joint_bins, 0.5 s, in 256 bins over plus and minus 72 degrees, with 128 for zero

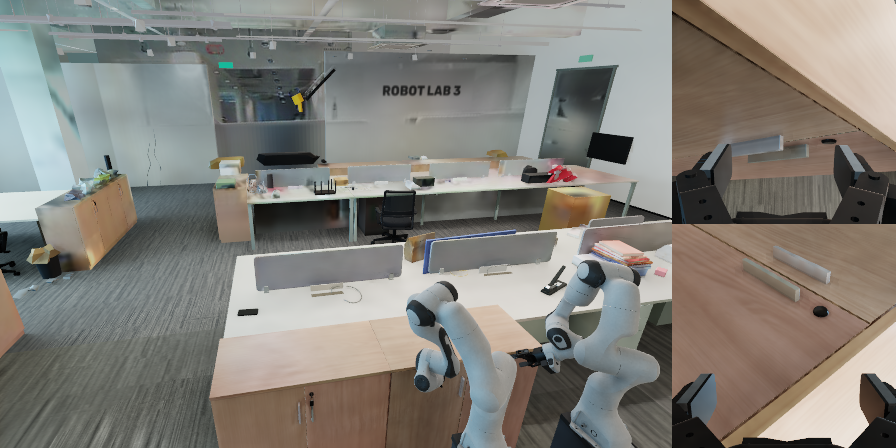R joints -34 28 20 -151 114 140 16, 394 -211 441, 48 59 -64, 0 74 68, 85. L joints 40 42 -23 -145 -115 133 79, 415 179 412, 56 -66 -50, 1 -60 80, 61. Camera -791 967 1750, 91 -17 -37, -19 -98 0

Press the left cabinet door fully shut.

128 128 128 128 128 128 128 255 128 128 128 128 128 128 127 255
